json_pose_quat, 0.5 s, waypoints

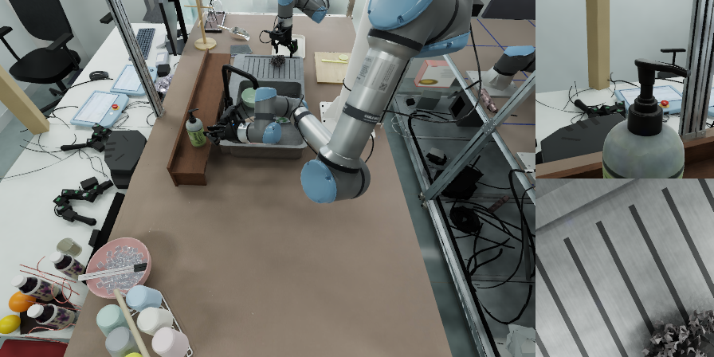R 333 -348 153, -2 -4 -100, 89 -46 0, 87. L 646 317 204, 87 -35 -34, -37 -93 0, 30. Camera 378 1117 1003, 2 -58 -81, -100 -4 1
{"right": {"position": [0.333, -0.348, 0.153], "rotation": [0.013, 0.853, 0.522, -0.019], "gripper": 0.087}, "left": {"position": [0.646, 0.317, 0.204], "rotation": [0.107, 0.805, -0.156, 0.563], "gripper": 0.030}}

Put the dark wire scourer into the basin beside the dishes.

{"right": {"position": [0.363, -0.372, 0.149], "rotation": [0.008, 0.855, 0.518, -0.013], "gripper": 0.088}, "left": {"position": [0.646, 0.318, 0.203], "rotation": [0.110, 0.805, -0.156, 0.562]}}
